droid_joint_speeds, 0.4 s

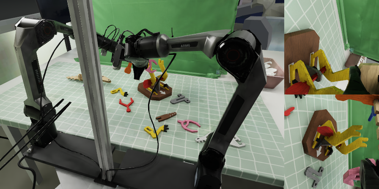R joints 74 85 -65 -61 60 6, 257 -9 248, 82 15 -55, 55 -2 83, 11. L joints -8 97 -70 -67 30 -19, 462 129 203, 66 -54 -52, 49 -21 84, 24. Camera -390 -207 531, 81 25 -54, 29 -96 0

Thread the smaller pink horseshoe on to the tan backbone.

[-0.03, 0.05, -0.04, -0.10, -0.03, 0.25, 1.00, 0.00, 0.00, 0.00, 0.00, 0.00, 0.00, 1.00]
